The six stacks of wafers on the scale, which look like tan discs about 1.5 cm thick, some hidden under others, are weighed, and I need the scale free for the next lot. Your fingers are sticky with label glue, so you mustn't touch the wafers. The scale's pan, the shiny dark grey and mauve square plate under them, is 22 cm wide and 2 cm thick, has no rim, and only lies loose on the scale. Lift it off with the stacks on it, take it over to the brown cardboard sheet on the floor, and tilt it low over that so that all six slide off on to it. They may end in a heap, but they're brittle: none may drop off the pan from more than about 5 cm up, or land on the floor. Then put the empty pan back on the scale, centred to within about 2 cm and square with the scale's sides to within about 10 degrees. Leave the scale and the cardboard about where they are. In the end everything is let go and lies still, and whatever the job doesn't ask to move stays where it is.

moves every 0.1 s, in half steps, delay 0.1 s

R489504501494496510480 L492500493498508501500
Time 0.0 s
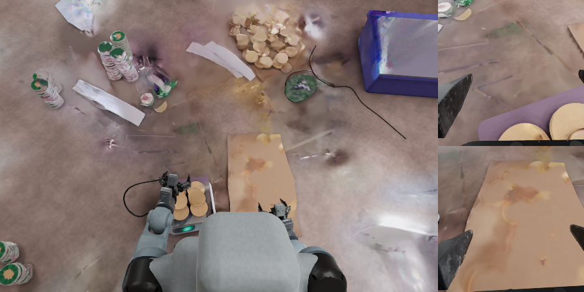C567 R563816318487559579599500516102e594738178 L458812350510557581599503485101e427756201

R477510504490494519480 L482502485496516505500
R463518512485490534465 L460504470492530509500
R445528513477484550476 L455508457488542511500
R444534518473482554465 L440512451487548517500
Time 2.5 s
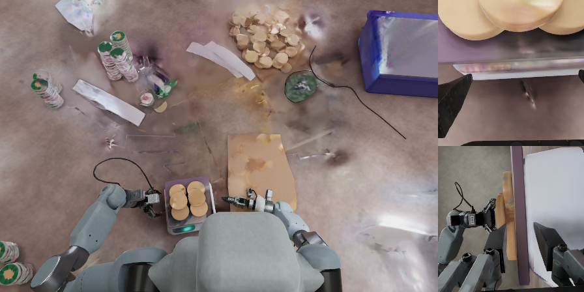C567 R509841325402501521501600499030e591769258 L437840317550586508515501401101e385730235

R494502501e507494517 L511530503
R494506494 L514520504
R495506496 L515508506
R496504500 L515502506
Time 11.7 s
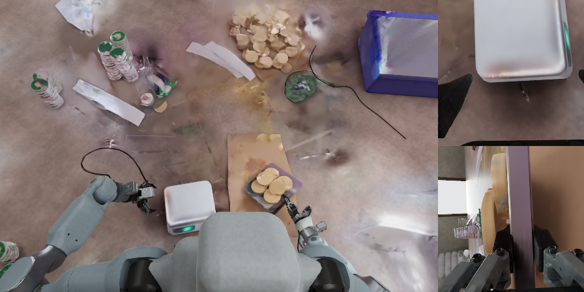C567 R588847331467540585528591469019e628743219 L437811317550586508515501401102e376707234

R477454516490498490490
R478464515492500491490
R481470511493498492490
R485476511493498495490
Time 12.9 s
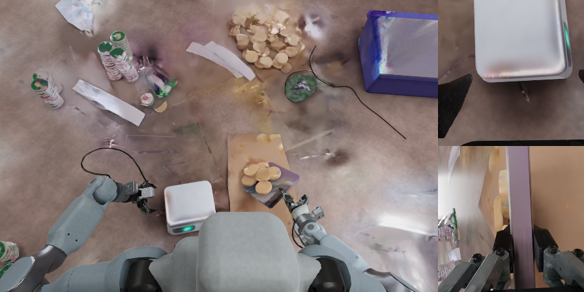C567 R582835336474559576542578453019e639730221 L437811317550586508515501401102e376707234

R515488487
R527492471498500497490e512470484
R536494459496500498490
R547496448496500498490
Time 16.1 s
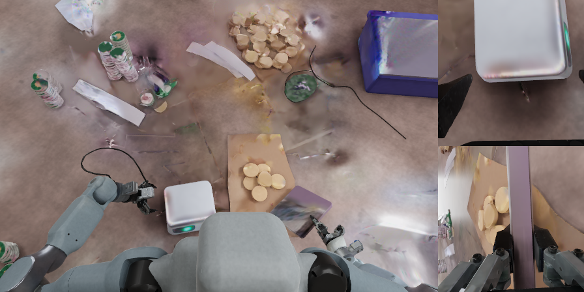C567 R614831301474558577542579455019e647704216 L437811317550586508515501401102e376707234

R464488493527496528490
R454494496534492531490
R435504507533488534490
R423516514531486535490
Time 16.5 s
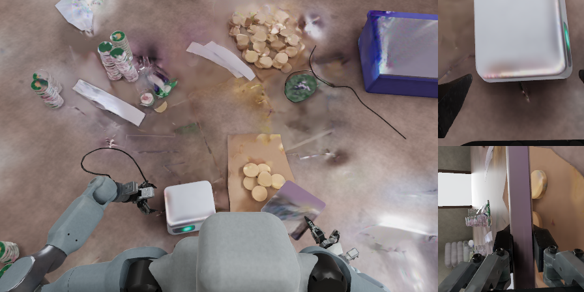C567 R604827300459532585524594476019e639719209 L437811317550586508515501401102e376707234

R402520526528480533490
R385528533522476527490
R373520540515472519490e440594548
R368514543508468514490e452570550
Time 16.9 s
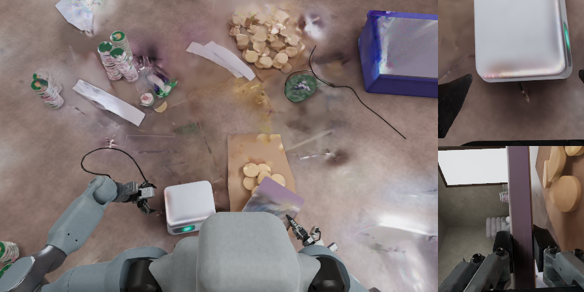C567 R582831303440506580505600496019e626743213 L437811317550586508515501401102e376707234

R366502543504466507490
R363496545504466502490
R353492544502464503490
R345490544502462503490
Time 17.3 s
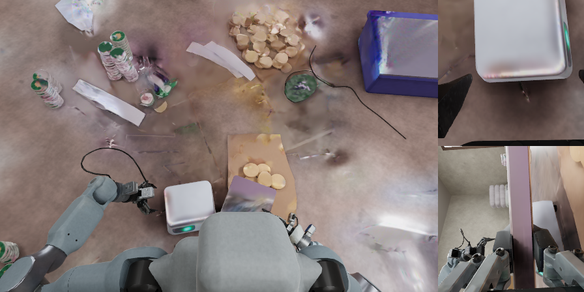C567 R554833311422503562502600498019e619753224 L437811317550586508515501401102e376707234

R349490546502464503490
R354492546502464503490e450544579
R367500541501466502490
R385506540501472502490
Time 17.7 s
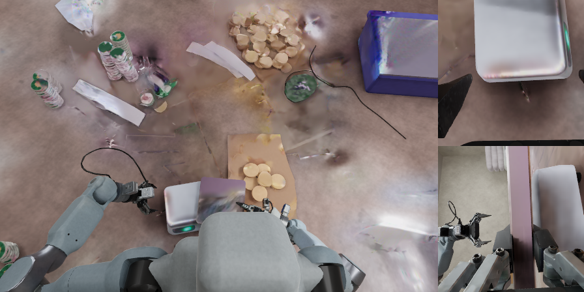C567 R523833319408502539502600499019e611761239 L437811317550586508515501401102e376707234

R406510533501476502490
R418512526501480502490
R441512517500486500490
R457512513498490501490
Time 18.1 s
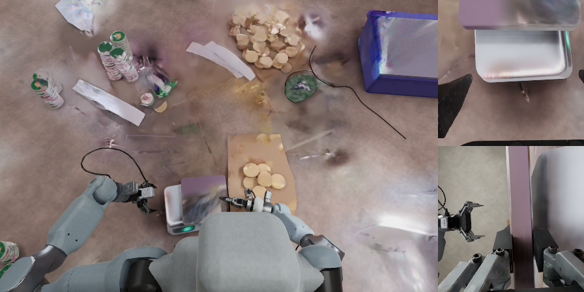C567 R505836324403501523501600500019e600766254 L437811317550586508515501401102e376707234

R476516507498494501490e478500547
R487518505e481498540
R495522496
R495522496
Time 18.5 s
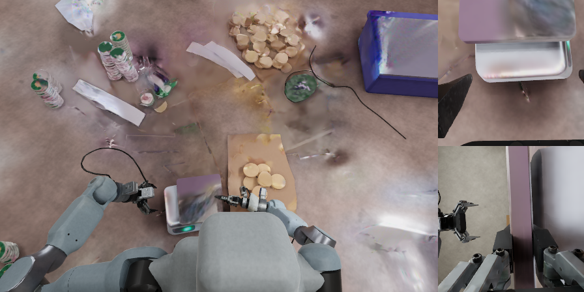C567 R501839326402502520501600499019e595767262 L437811317550586508515501401102e376707234

R496514500
R497510502
R497502502501498502514
R496500500500498500511
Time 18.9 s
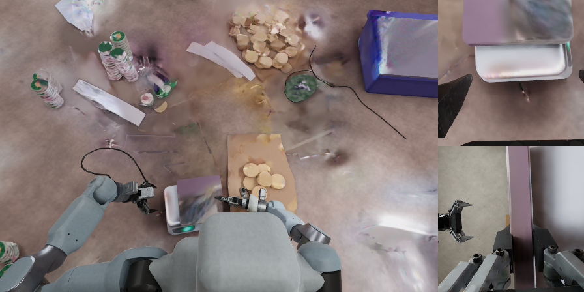C567 R501842326402501520501600499019e591767265 L437811317550586508515501401102e376707234

R504500500500500500508
R514502497
R534506499e520490514
R547506501e521488518
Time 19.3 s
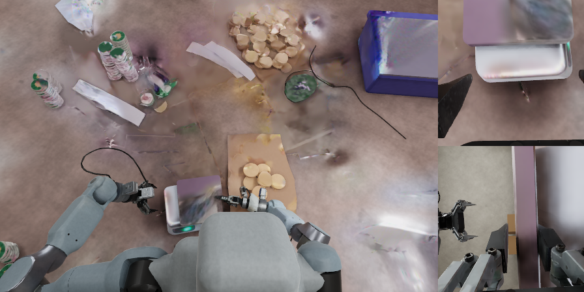C567 R502841326402500520500600499028e591767266 L437811317550586508515501401102e376707234

R547506498
R542504501
R528504500
R519504501
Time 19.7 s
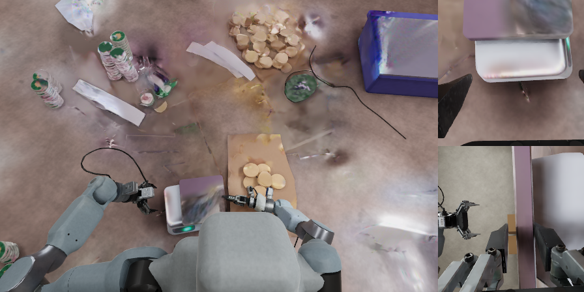C567 R511841327402500520500600500028e595765268 L437811317550586508515501401102e376707234

R509504500499498498472
R503504498499498498472
R502502499500500500483
R502502499500500500483
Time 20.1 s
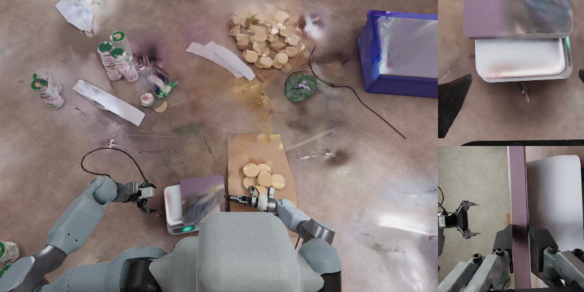C567 R512841327402501519501600499019e595765268 L437811317550586508515501401102e376707234

R500502500500500500483
R492502498
R486502496
R479500496
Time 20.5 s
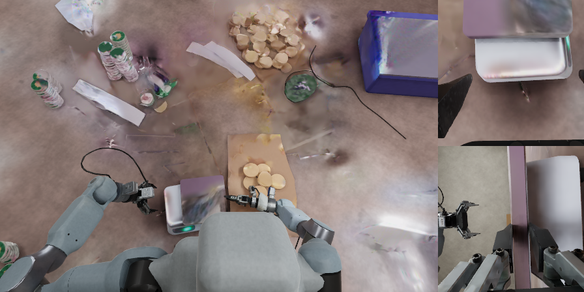C567 R512842327402501519501600499019e595765268 L437811317550586508515501401102e376707234

R474498494
R467496494
R459496493e497500502
R454496492e495502503
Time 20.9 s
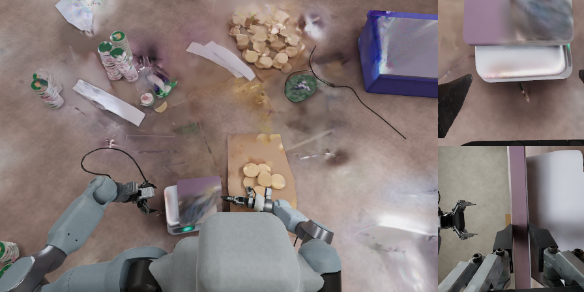C567 R508842327402502520502600499019e594766268 L437811317550586508515501401102e376707234

R451496486
R456496491
R463496491
R476496495
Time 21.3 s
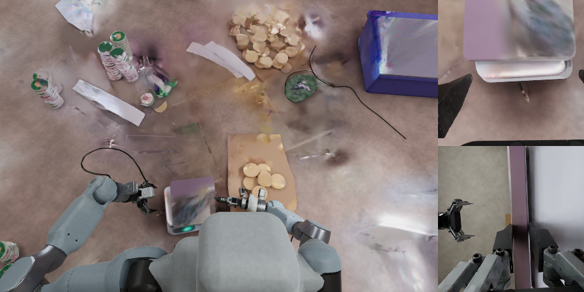C567 R499842325402502519502600499019e593766268 L437811317550586508515501401102e376707234

R485496497
R491496500
R493496499
R496496500
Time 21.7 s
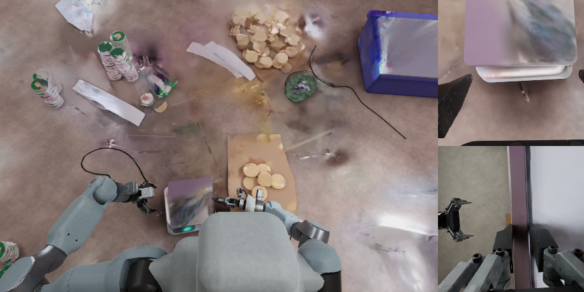C567 R497842325402502519502600499019e592767267 L437811317550586508515501401102e376707234

R496496500
R496496500
R496496500
R496496500
R496496500
R496496500
R496498500
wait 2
R504502500
R507502501
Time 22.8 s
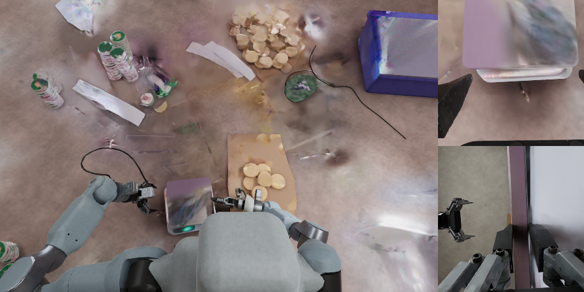C567 R496842325402501519501600499018e591767267 L437811317550586508515501401102e376707234

R504502500
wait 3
R502500499
R504500500
R506502499500500500514
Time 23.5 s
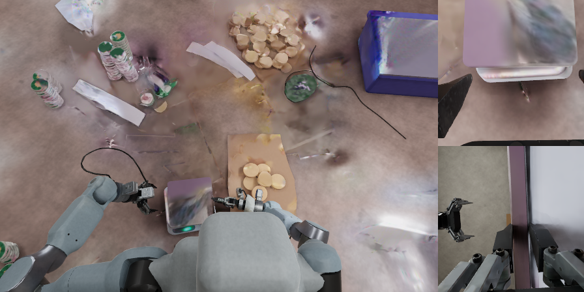C567 R497842325402501519501600499018e592767267 L437811317550586508515501401102e376707234

R506500499500500500508
R511504499499500498507
R517506497
R531504494
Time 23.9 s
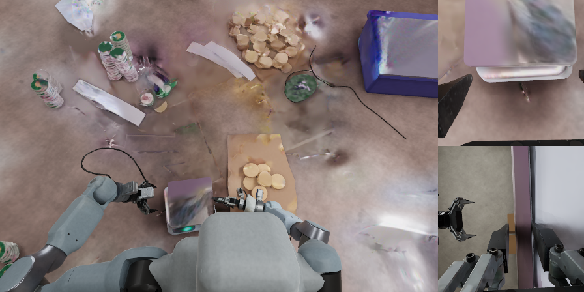C567 R498841325402500519500600500026e593766267 L437811317550586508515501401102e376707234

R543502492
R550490490499500498524
R551480489499500498524
R545460491500500500540
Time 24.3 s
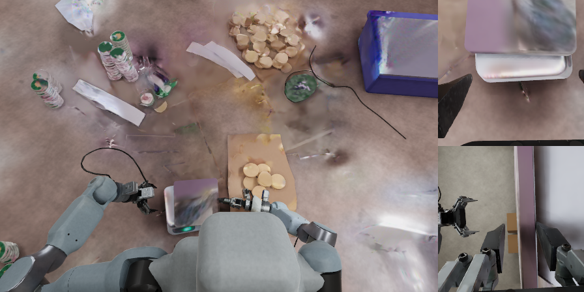C567 R506839323402501519501600499041e599764265 L437811317550586508515501401102e376707234

R536450491500500500534e577464482
R523452492500500500540e563466490
R509464488501496497529
R501482493499498498516
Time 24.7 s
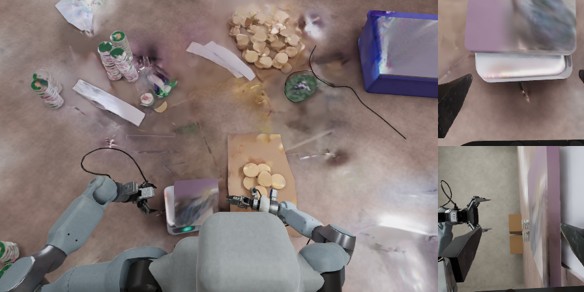C567 R513829322402501519501600500096e612758262 L437811317550586508515501401102e376707234

R502498495499500498505
R502506496
R506508499
R506508499
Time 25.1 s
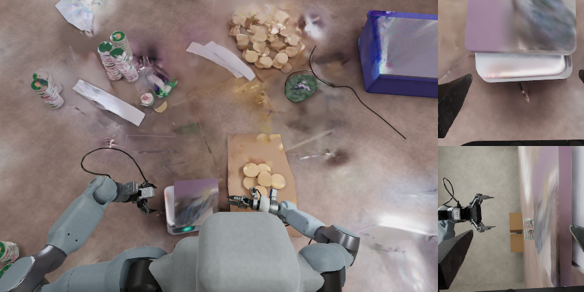C567 R512828322402500519500600499101e614757261 L437811317550586508515501401102e376707234

R504508500
R504506500
R503504501
hold
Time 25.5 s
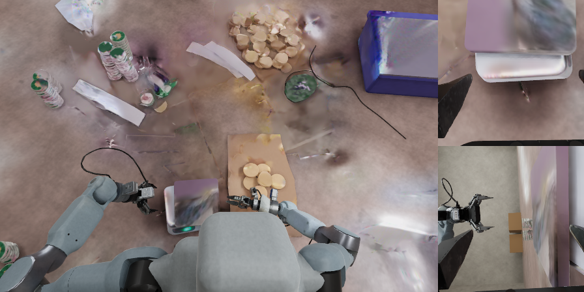C567 R513828322402501519501600499101e614757261 L437811317550586508515501401102e376707234

hold
hold
hold
R500508500500500500460
R500514500500500500460
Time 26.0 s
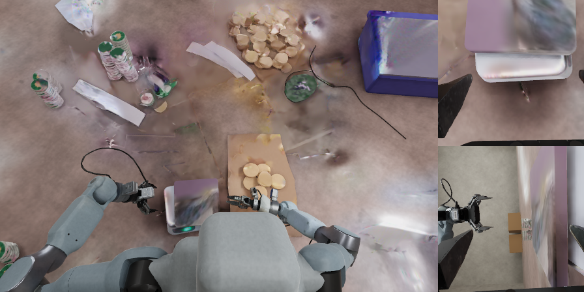C567 R513829322402502519501600499096e614757261 L437811317550586508515501401102e376707234

R497524499501500502460
R496534498501500502460
R495542498499500498460
R497540499499500498460
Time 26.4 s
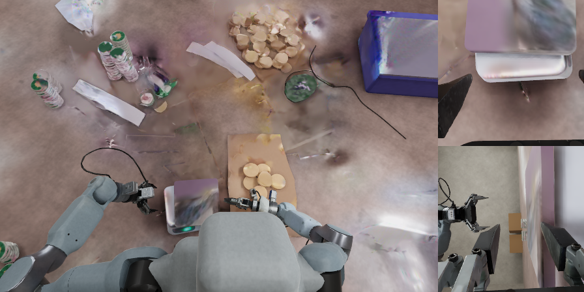C567 R512835321402501520501600500031e608761263 L437811317550586508515501401102e376707234

R493534499500500500470
R489534497499500498485
R488524500
R491512500
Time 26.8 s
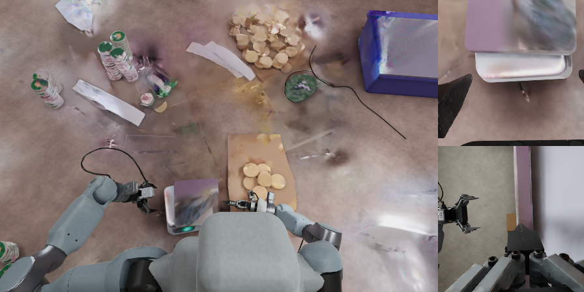C567 R511841321402501520501600499000e602763265 L437811317550586508515501401102e376707234

R494504501
Re495498512
Re497498511
hold
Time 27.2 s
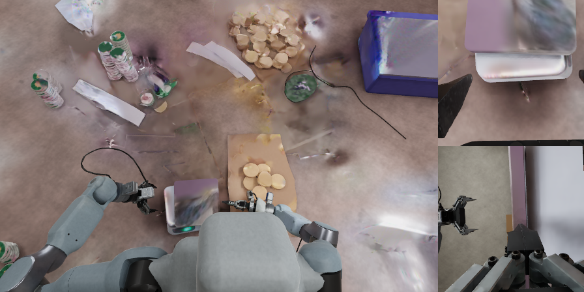C567 R509842321402502520501600499000e600764266 L437811317550586508515501401102e376707234

hold
hold
hold
hold
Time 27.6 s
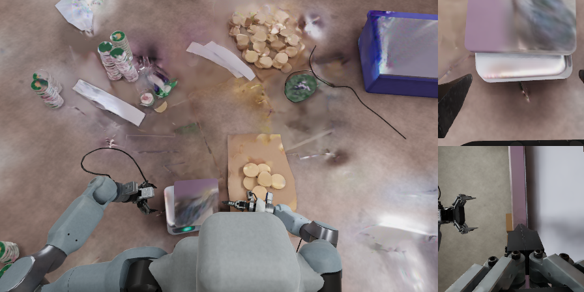C567 R509842321402502520502600499000e600764267 L437811317550586508515501401102e376707234

R495500503
R489500504
R482498505
R478498506
R476498507
R473498509
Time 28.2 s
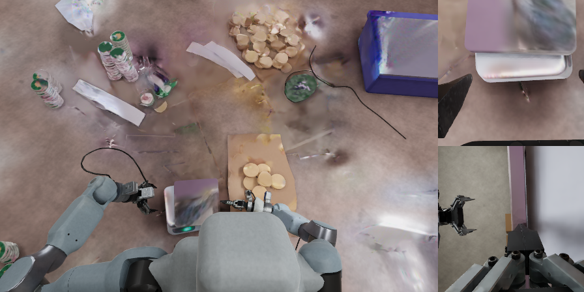C567 R506842322402502519502600499000e598764268 L437811317550586508515501401102e376707234

R471498510
R465498511
R465496511
R466496510
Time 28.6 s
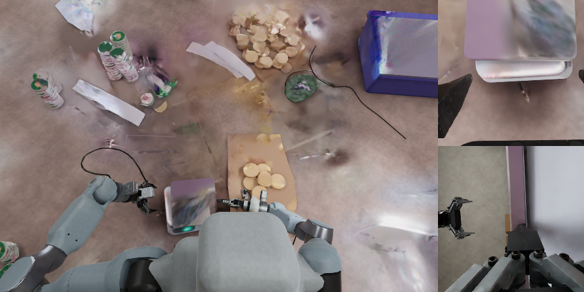C567 R501842324402502519502600499000e595765269 L437811317550586508515501401102e376707234

R477498508
R482498505
R489498504
R492498502
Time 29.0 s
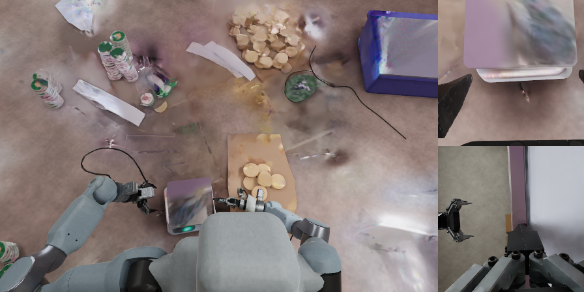C567 R498842325402502519502600499000e593765269 L437811317550586508515501401102e376707234

R494498501
R494498501
R496498500
hold
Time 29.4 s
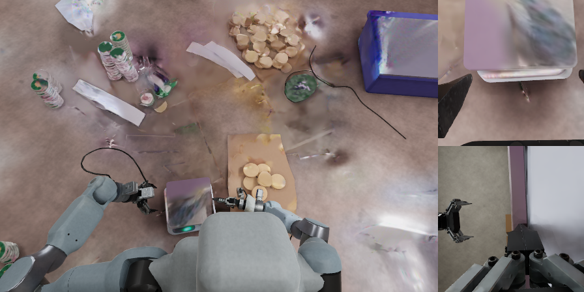C567 R497842325402502520502600499000e593765270 L437811317550586508515501401102e376707234

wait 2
R502498499
R508498498
R523498496
R537500493
R550494490500500500530
